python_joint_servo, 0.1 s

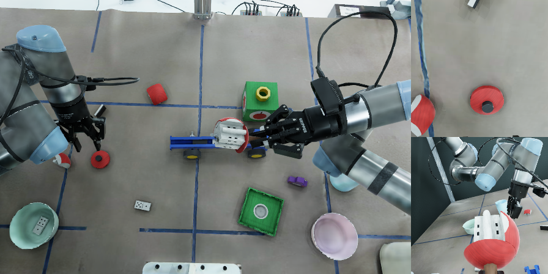R joints 44 -63 77 26 137 38, 396 -135 255, -19 93 -31, 96 10 -27, 16. L joints -46 -118 -93 -75 -142 -46, 420 301 96, -45 -4 -89, 9 -100 -1, 50. Camera 195 -22 807, 35 0 -94, 2 -100 1
right.servo_j([0.760, -1.096, 1.336, 0.450, 2.397, 0.664])
right.gripper.move(0.016)
left.servo_j([-0.808, -2.058, -1.621, -1.302, -2.480, -0.805])
left.gripper.move(0.050)

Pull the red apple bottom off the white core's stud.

right.gripper.move(0.000)
left.servo_j([-0.810, -2.062, -1.626, -1.292, -2.481, -0.802])
left.gripper.move(0.049)
